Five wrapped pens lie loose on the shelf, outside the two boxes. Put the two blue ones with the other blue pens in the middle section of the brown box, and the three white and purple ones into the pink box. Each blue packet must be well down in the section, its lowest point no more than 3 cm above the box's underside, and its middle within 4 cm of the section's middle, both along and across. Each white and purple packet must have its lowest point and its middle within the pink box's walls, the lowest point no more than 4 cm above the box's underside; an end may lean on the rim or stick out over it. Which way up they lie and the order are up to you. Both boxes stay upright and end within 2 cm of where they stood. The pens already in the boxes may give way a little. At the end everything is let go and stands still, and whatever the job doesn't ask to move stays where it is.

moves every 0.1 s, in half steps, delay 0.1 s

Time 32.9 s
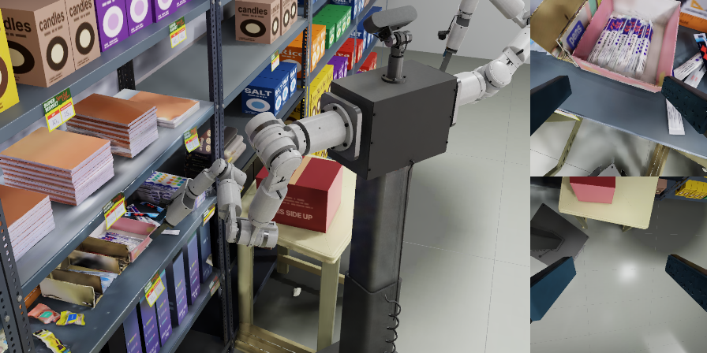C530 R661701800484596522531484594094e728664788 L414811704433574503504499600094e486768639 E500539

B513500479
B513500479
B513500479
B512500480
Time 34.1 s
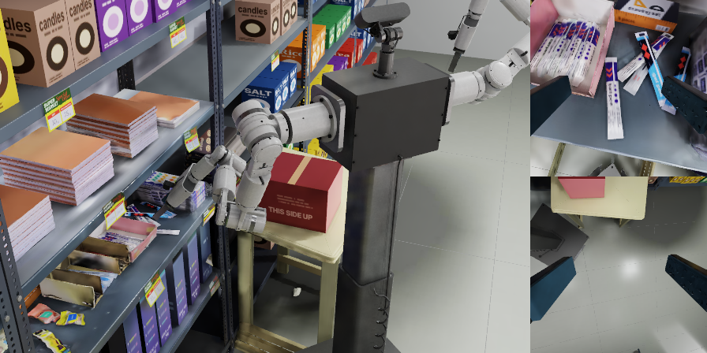C530 R670701799486596524541484590094e735664780 L413811733433574511515499599094e478768659 E500539

B506501490
hold
hold
hold
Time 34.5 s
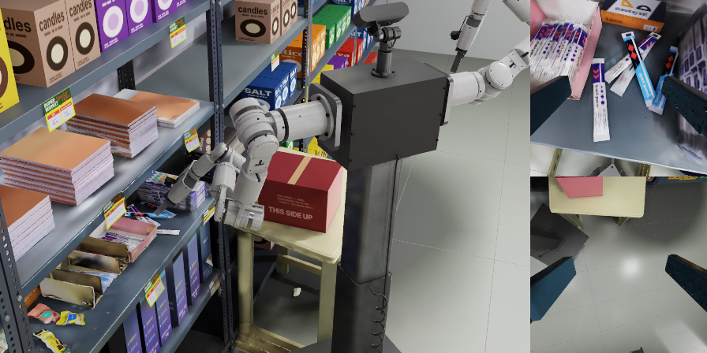C530 R672701798487596524543484589094e737664778 L414811739434574512518499598094e476768663 E501540

hold
hold
E772533
E772533
E730514
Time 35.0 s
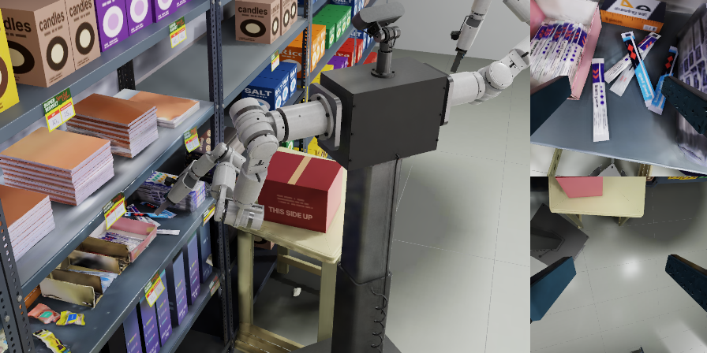C530 R672701798487596524543484589094e737664778 L414811739434574512518499598094e476768664 E514543

E660501
E588500
E525500
hold
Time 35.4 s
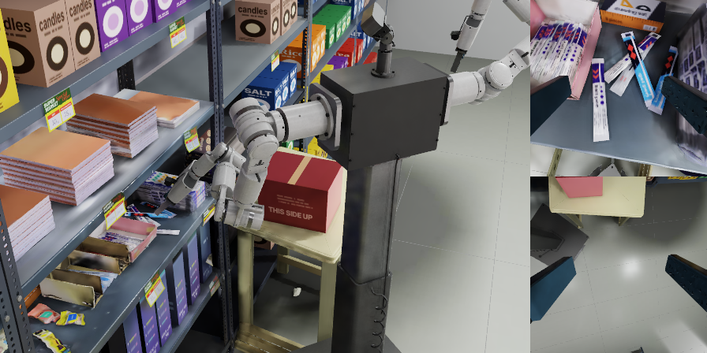C530 R672701798487596524543484589094e737664778 L414811739434574512518499598094e476768664 E554546

hold
L497508509500498500460
L495516515500496498460
L493516519499494496460
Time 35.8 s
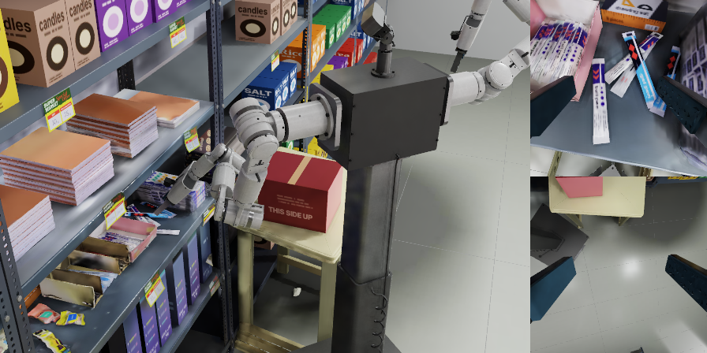C530 R672701798487596524543484589094e737664778 L413813739434574511517500599078e476768665 E554546

L493518519499494494464
L495512515499496496477
L494512513502496498491
L493516518501494496500
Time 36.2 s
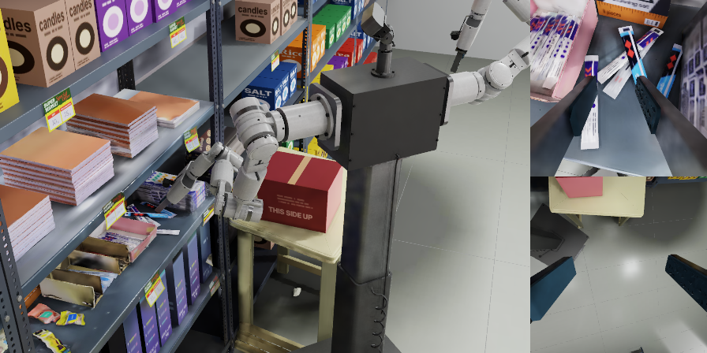C530 R672701798487596524543484589094e737664778 L411816743435576508513500599039e475766670 E554546

L493518519501494496500
L494516521501494496500
L493518519499494496500
L493516519501496496500
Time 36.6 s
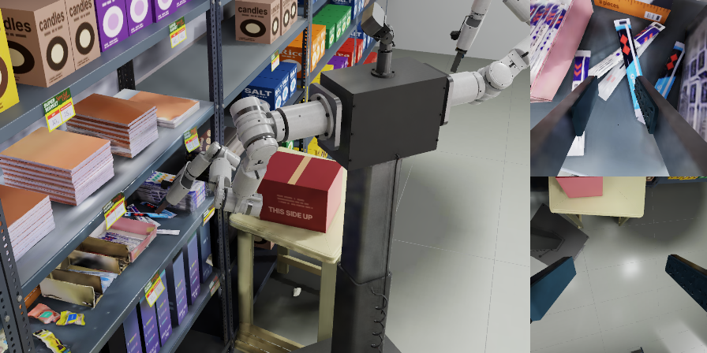C530 R672701799487596524543484589094e737664778 L410820746437578506509499600037e475764675 E554546

L494518521501496494500
L494512513
L496510513500496498500
L495518515502494498500
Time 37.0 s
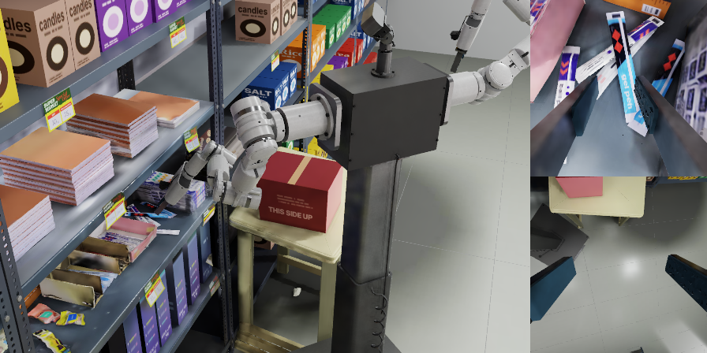C530 R672701799487596524543484589094e737664778 L408824750440580504506499600037e474761681 E554546

L493520518501494496500
L493520518501496496500
L493518518501496496500
L496512511
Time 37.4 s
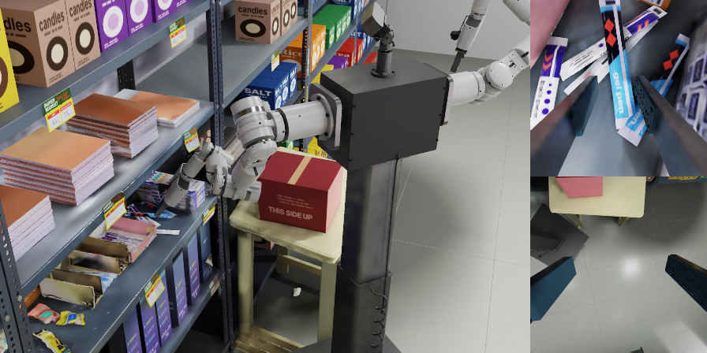C530 R672701799487596524543484589094e737664778 L407828753442581502502498600037e474758686 E554546

L497510507500498498500
L496516503
L498510502500498500464
L500502500500498500464
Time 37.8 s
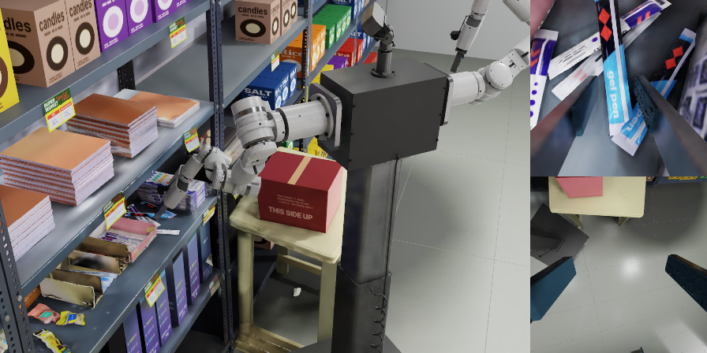C530 R672701799487596524543484589094e737664778 L406831754443582501500499600031e474756689 E554546

L500498500500500500474
L500500500500500500487
L500500500500500500493
L500500500500500500493
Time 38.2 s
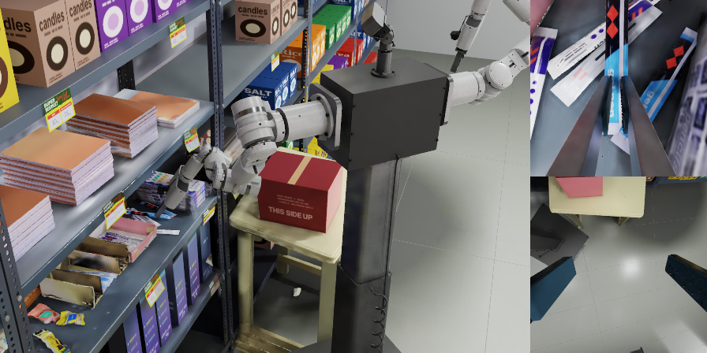C530 R672701799487596524543484589094e737664778 L406832754443582501500498600008e474755689 E554546

L500500500500500500493
L503490493
L505480485
L506482487
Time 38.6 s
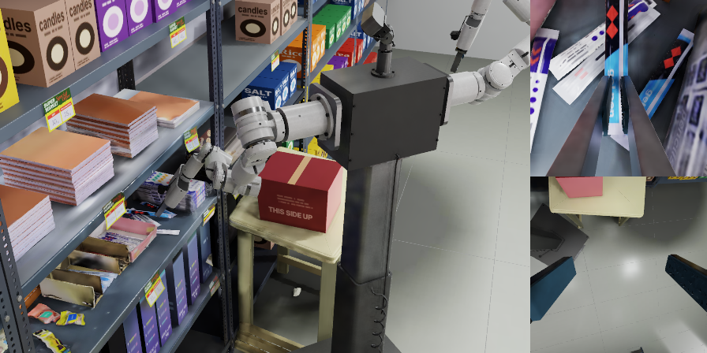C530 R672701799487596524543484589094e737664778 L407830754443582502500498600008e474756688 E554546

L505484485500504500493
L505480485502506500493
L507478481502506502493
L507478482500508502493
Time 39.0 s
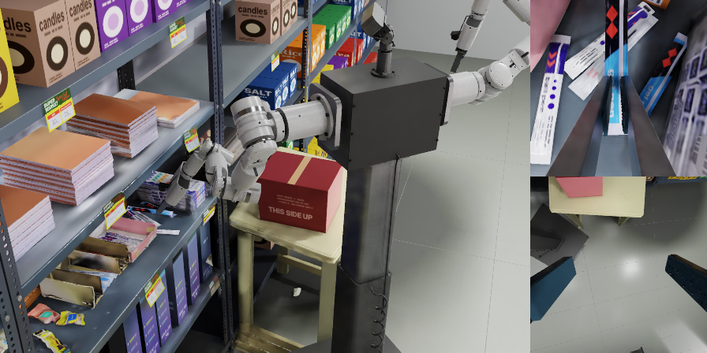C530 R672701798487596524543484589094e737664778 L409826752443582504503497600008e474759683 E554546

L504488489
L504488489500508502493
L506482487502514502493
L507480482502518502493
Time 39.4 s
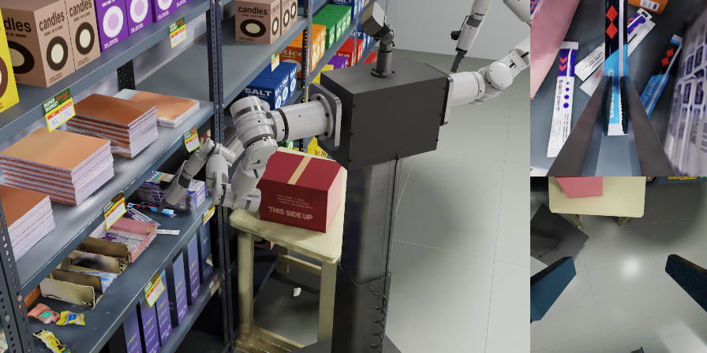C530 R672701798487596524544484589094e737664778 L410822749443581508510496599008e474763677 E554546

L505482483502516502493
L505482483502514502493
L507480482502516502493
L507480482503518504493
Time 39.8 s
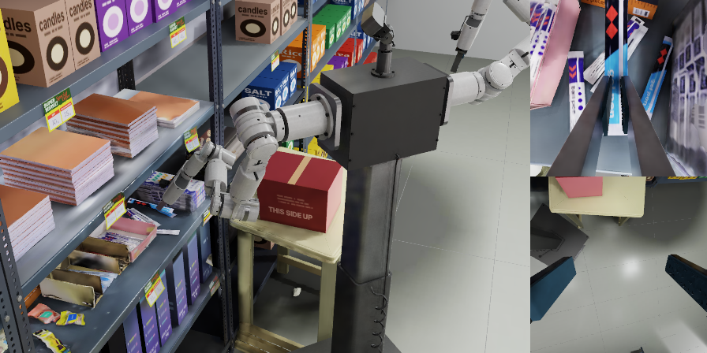C530 R672701798487596524544484589094e737664778 L411817746443580517522495597008e472766667 E554546

L505482485503516504493
L505480485502516502493
L507478482502516502493
L504486487500510502493
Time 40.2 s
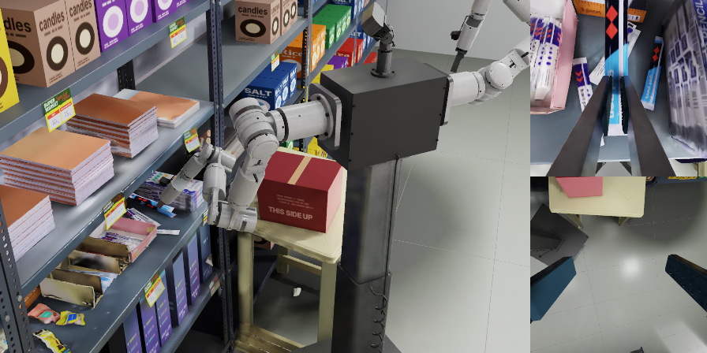C530 R672701798487596524544484589094e737664778 L412813743444579526534493594008e471768658 E554546

L501496496
hold
hold
hold
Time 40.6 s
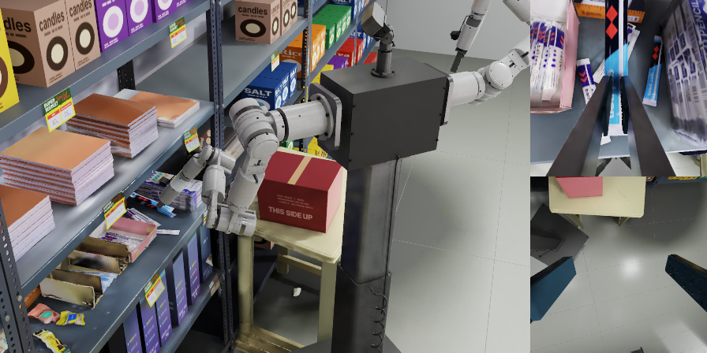C530 R672701799487596524543484589094e737664778 L412812741444578527536494593008e471768655 E554546

L497498496e501500496
L489496486502502498493e504504489
L479494471501502496493e511508484
L468492455503498493493e518510478
L456490437503498495493e524512473
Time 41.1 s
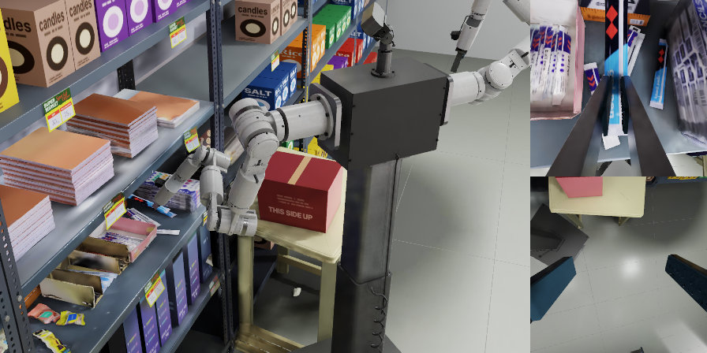C530 R672701798487596524544484589094e737664778 L408811736446579528537493592008e472769652 E554546

L448490416502498498493e531514468
L442492393502494498493e534514465
L438494371500492500493e538514463
L439498353498492502493e542512462
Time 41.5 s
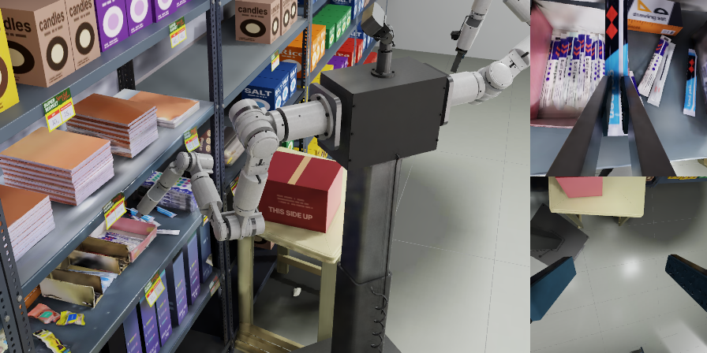C530 R672701798487596524544484589094e737664778 L397809717446580528535491593008e478772646 E554546

L446500337494490503493e542510464
L457500331493488505493e541508466
L468500333491488506493e541506470
L479502341489488504493e536504475
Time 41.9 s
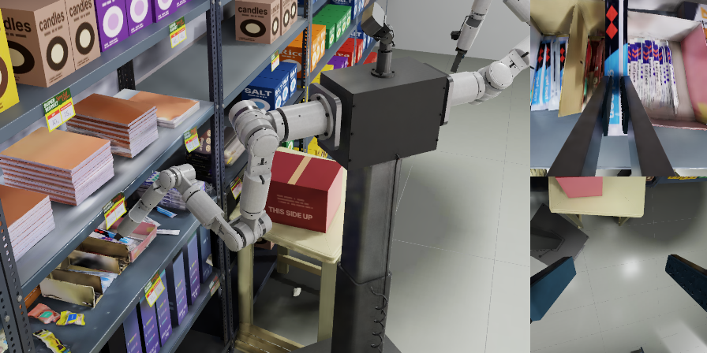C530 R672701798487596524544484589094e737664778 L386809682442579520529497596008e487775638 E554546

L490500364489490504493e531502478
L495498395491492504493e525502483
L499498437494496503493e515500491
L500500478e506500497
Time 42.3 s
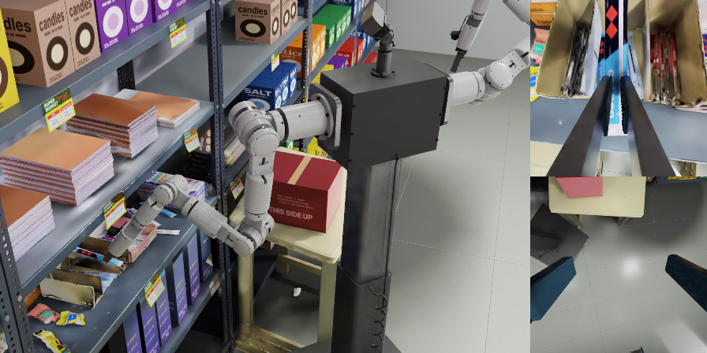C530 R672701799487596524543484589094e737664778 L384809657439578511523505597008e493775634 E554546

hold
hold
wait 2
L494508503502500498493
L489518504
